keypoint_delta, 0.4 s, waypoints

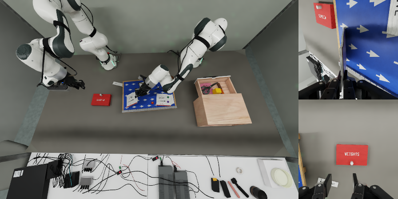R -544 659 335, 0 100 0, -100 0 1, 43. L -148 817 316, -66 66 -35, 70 71 4, 6. Camera 1054, -4 94 33, 100 4 0

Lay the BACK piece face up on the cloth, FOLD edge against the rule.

R500500500505500499496500499 L492500491496496497505504497
